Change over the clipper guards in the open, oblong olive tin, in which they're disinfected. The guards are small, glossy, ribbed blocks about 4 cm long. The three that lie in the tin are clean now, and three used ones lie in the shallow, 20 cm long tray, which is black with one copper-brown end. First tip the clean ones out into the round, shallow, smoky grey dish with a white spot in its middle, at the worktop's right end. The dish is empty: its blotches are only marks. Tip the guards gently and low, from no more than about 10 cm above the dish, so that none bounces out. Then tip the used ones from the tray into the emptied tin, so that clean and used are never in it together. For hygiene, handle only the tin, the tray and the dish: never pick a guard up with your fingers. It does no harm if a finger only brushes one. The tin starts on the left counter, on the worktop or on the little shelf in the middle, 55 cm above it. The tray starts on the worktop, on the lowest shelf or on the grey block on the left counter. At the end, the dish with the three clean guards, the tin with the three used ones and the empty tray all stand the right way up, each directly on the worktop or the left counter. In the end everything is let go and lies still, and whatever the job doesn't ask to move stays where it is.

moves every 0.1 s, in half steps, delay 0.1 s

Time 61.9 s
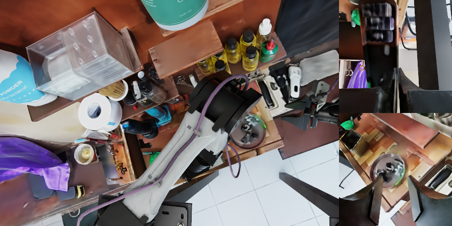C572 R533726282407524526533532589041 L446726232455586477544499410003

hold
L486484486492500510498
L473468476483502517498
L471460480476506527498
L476458490471510534498
L495468513471516534498
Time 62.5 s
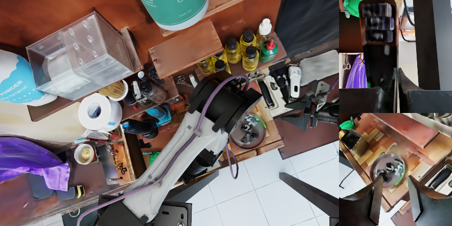C572 R533726282407524526533532589041 L443722229448581471543495410003

L505474526473518535498
L505482519472518536498
L495488507470518537498
L485484490467514539498
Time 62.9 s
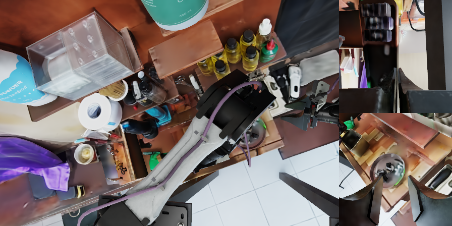C572 R533726282407524526533532589041 L449722239438574473534494406003

L475476481467512539498
L475470481470512537498
L476470484471512536498
L480474486471512534498
